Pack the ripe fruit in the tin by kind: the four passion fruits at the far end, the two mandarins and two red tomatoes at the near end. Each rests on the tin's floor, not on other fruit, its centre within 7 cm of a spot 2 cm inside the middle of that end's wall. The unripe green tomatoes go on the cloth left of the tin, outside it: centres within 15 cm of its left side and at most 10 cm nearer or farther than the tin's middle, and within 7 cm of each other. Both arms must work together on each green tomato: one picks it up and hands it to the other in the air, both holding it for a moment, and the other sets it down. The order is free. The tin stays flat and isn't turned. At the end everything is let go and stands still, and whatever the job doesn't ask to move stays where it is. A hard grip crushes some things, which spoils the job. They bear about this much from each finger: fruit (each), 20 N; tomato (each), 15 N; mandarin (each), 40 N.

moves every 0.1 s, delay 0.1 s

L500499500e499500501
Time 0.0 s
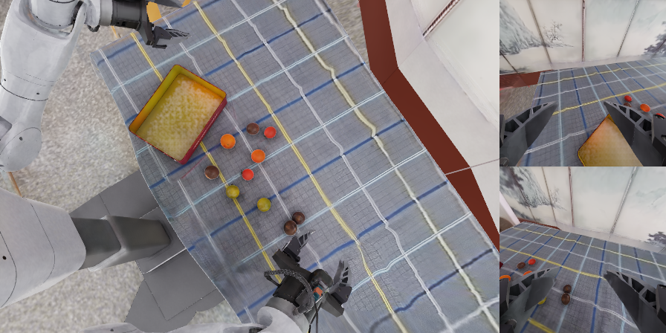C578 R539659242557556561573500432079e433657193 L462662371579556523528499404079e369658298

L501497502502501500500e496499504
L501495504503501499500e491498507
L501494504504502498500e485497510
L502493504505502499500e481496513
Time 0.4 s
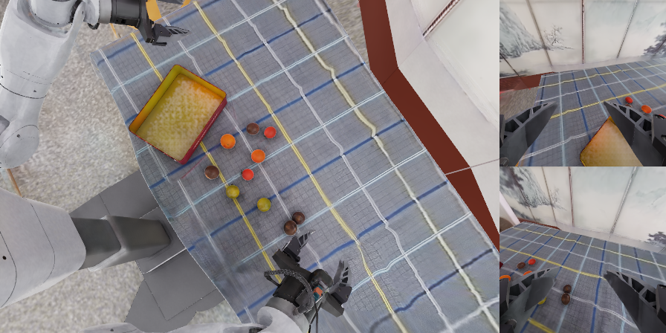C578 R539659242557556561573500432079e433657193 L463660372581554523527502404079e367657300

L502492504506502499500e479494516
L503491502506503498500e476492518
L503492501505503498500e474489520
L504493500504503499500e474487522
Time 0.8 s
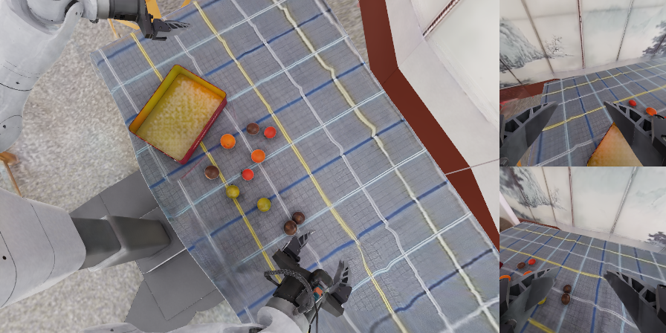C578 R539659242557556561573500432079e433657193 L465655374584548525523509403079e357654308

L504495498502503499500e474484523
L503498497e474482523
L501502497500501500500e475480522
L500505495499501501500e476478522
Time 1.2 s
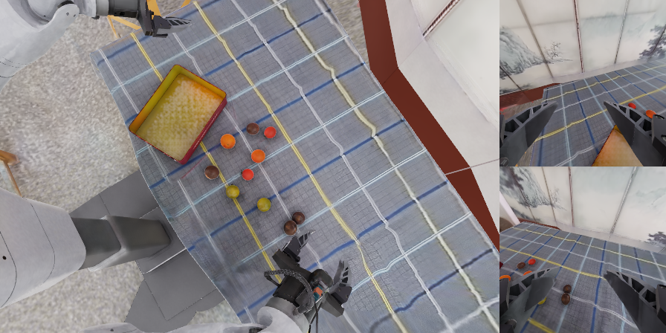C578 R539659242557556561573500432079e433657193 L467652373586546523521509403079e347646318

L499508495497500502500e478476522
L498510496497499502500e481476520
L496513496496498503500e484477518
L494516496496498505500e487478517
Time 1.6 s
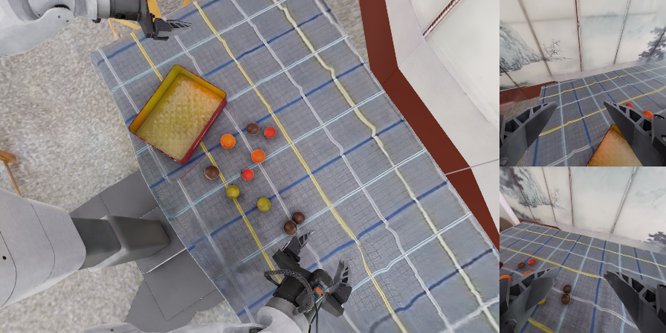C578 R539659242557556561573500432079e433657193 L466655372584549522524504403079e339637326

L493515497496498505500e489479515
L493514498496498504500e492481513
L494513498497498504500e494485510
L495511499498498504500e496489507
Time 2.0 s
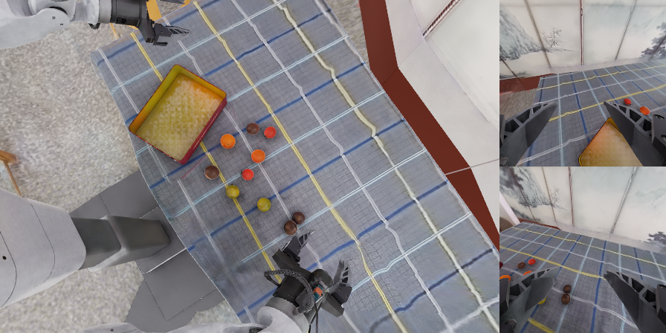C578 R539659242557556561573500432079e433657193 L463660371581555522527500404079e336630331

L496507499e498493504
L498503499e498497502
hold
hold
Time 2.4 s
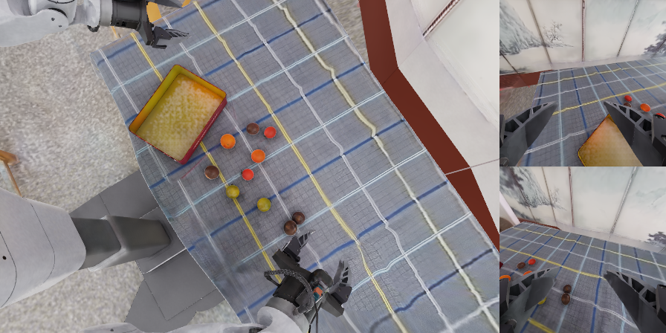C578 R539659242557556561573500432079e433657193 L462662371579556523528500404079e335628333

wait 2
L505504490499499501500
L509508481498499503500
L515509471497500504495
L517509469497499504495
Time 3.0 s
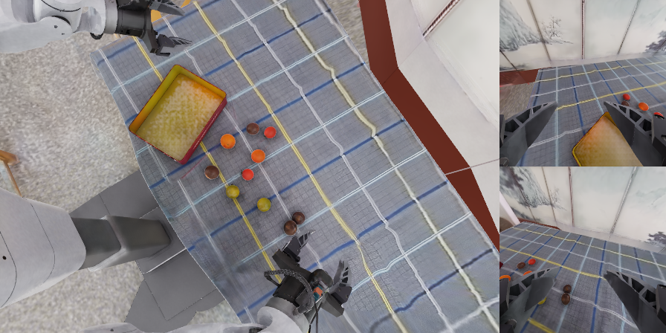C578 R539659242557556561573500432079e433657193 L465665365576561523530499405077e338631332

L517508468497499503500e518512501
L517509469497499504495e520510503
L516510469497499506495
L518509466496499505500
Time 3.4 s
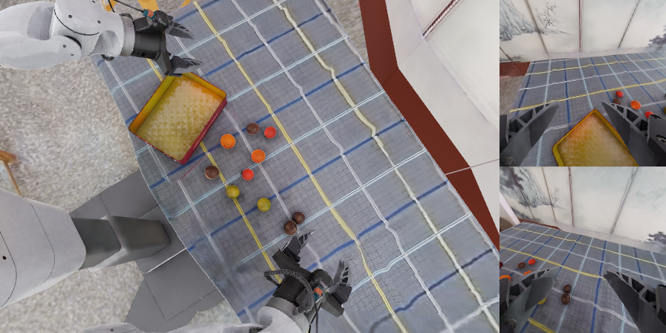C578 R539659242557556561573500432079e433657193 L470670354571566523533498405072e345636332

L514504477497500502500e518506503
L513505478497499503500e519503506
L513509476498498507500
L518511466496499507500
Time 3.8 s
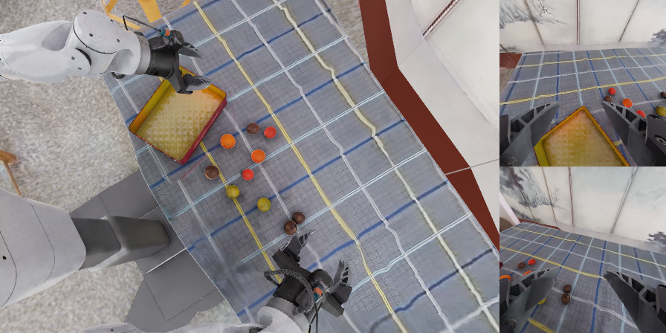C578 R539659242557556561573500432079e433657193 L475674342565573521536496407070e355642330

L513505479497499503500e521506499
L512506479497499503495e520501503
L513510477498498506495
L518511466495499507495
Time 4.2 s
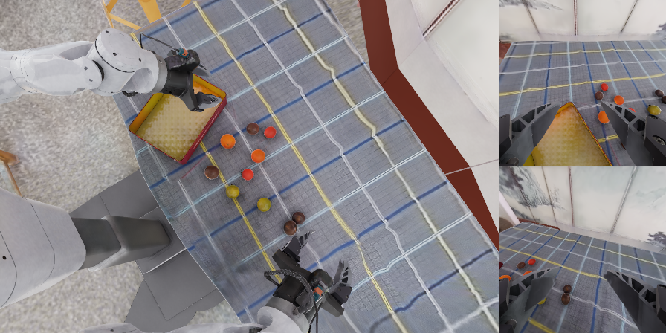C578 R539659242557556561573500432079e433657193 L480678332558579519539494408066e366647327

L512506478497499504500e523501500
L512506480498499504495e521496507
L513510477498499507495
L518510467496499506500
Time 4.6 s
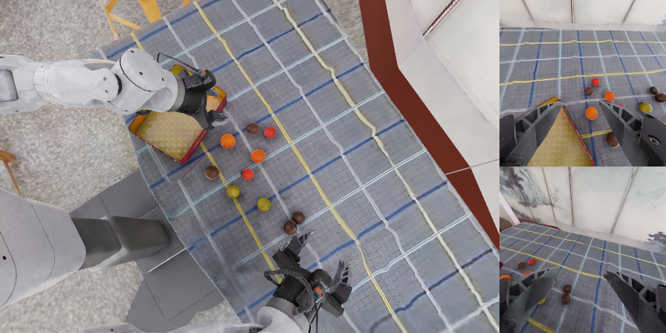C578 R539659242557556561573500432079e433657193 L485682322551584517541493409060e377649324

L512506480498499504500e522496503
L511508480497499504495e521492508
L514511479498498505495
L517513469497498506500
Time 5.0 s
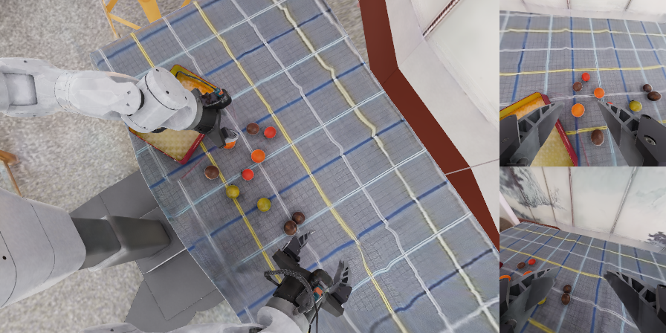C578 R539659242557556561573500432079e433657193 L490686312545588514544492411056e387648323

L511508480498499504500e523492502
L512513485498499503500e520488509
L515519489499499504500
L515521484498500505500
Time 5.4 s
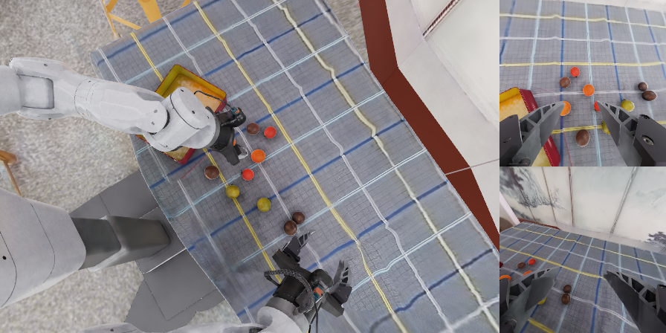C578 R539659242557556561573500432079e433657193 L495692303539592511547491412055e396647321

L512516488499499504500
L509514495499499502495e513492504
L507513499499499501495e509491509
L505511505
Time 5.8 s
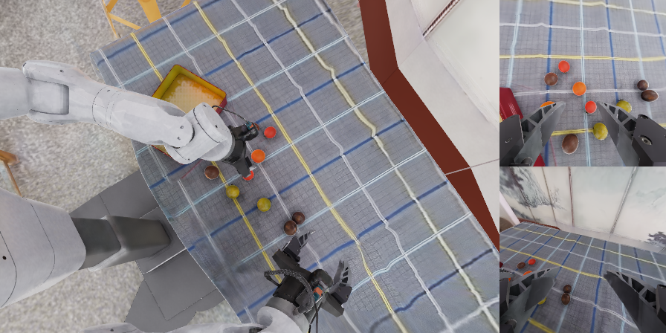C578 R539659242557556561573500432079e433657193 L499698300535593509548491413051e402645319

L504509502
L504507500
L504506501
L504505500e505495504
